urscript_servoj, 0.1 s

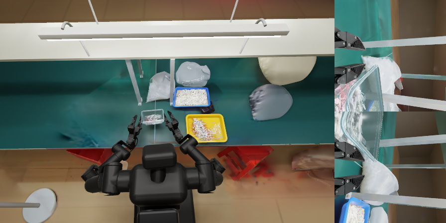R joints -11 -26 41 -94 -26 -1 -16, 563 -48 143, 91 39 -12, 39 -92 0, 33. L joints -6 42 -41 -101 36 -9 28, 537 182 141, 98 -17 -13, -17 -98 -1, 33. Camera -118 -42 1414, 48 -1 -88, -2 -100 0
servoj([-0.1881, -0.4598, 0.7085, -1.6470, -0.4624, -0.0247, -0.2763]) # right
rq_move(178) # right
servoj([-0.1072, 0.7415, -0.7226, -1.7651, 0.6335, -0.1528, 0.4861]) # left
rq_move(176) # left

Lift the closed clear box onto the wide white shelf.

servoj([-0.2373, -0.4770, 0.6441, -1.7874, -0.5084, 0.1416, -0.2805]) # right
rq_move(172) # right
servoj([-0.2062, 0.7588, -0.6923, -1.8851, 0.7086, 0.0085, 0.4825]) # left
rq_move(173) # left
